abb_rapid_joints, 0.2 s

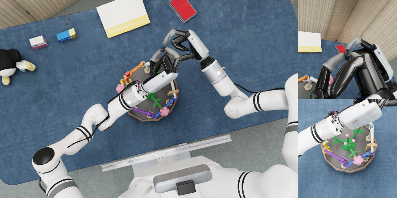R joints 48 -86 6 -91 -69 80 44, 437 -68 321, -5 96 26, 95 -3 31, 23, tips -20 102 115, -37 123 138, -30 83 79, -44 83 63, -60 81 54. L joints -45 -105 -36 -74 135 57 78, 431 -57 337, 85 -38 -37, -20 -87 44, 11, tips 15 101 115, 42 114 137, 32 81 77, 43 81 61, 56 86 48. Camera 225 42 1008, 10 -2 -99, -24 -97 0
T_ROB_R: MoveAbsJ [47.7,-86.1,6.0,-90.8,-68.7,80.4,43.7], vmax, fine, tool0;
T_ROB_R: g_MoveTo 22.5;
T_ROB_R: Set_thumb [-20.3,101.9,114.5];
T_ROB_R: Set_index [-37.2,122.5,137.8];
T_ROB_R: Set_middle [-30.5,82.7,79.1];
T_ROB_R: Set_ring [-44.2,83.4,63.2];
T_ROB_R: Set_little [-60.2,81.0,54.0];
T_ROB_L: MoveAbsJ [-45.5,-105.2,-35.7,-73.7,135.5,57.4,78.0], vmax, fine, tool0;
T_ROB_L: g_MoveTo 11.5;
T_ROB_L: Set_thumb [14.9,100.6,114.8];
T_ROB_L: Set_index [41.6,113.5,136.9];
T_ROB_L: Set_middle [31.6,80.5,76.7];
T_ROB_L: Set_ring [42.8,80.7,61.3];
T_ROB_L: Set_little [56.0,86.0,48.4];

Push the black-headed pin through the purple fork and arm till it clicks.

T_ROB_R: MoveAbsJ [47.9,-86.3,6.1,-90.8,-68.5,80.2,43.6], vmax, fine, tool0;
T_ROB_R: g_MoveTo 27.9;
T_ROB_R: Set_thumb [-20.2,102.1,114.1];
T_ROB_R: Set_index [-37.2,121.8,137.6];
T_ROB_L: g_MoveTo 0.0;
T_ROB_L: Set_thumb [15.0,100.4,115.1];
T_ROB_L: Set_index [41.6,113.4,136.9];
